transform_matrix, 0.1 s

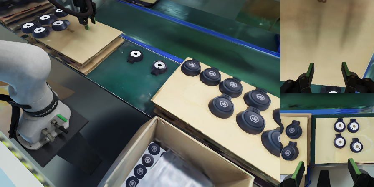R 350 -523 391, 49 -1 -87, 2 -100 2, 91. L 469 673 160, 2 3 -100, 97 24 3, 63. Camera -44 -21 626, 49 32 -81, 57 -82 2
right matrix: 0.869 0.025 0.495 0.350 0.032 -0.999 -0.007 -0.523 0.494 0.022 -0.869 0.391; gripper: 0.091
left matrix: -0.237 0.971 0.019 0.469 0.971 0.236 0.031 0.673 0.025 0.025 -0.999 0.160; gripper: 0.063

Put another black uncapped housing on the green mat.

left matrix: -0.676 0.737 -0.003 0.475 0.737 0.676 -0.001 0.745 0.002 -0.003 -1.000 0.156; gripper: 0.064
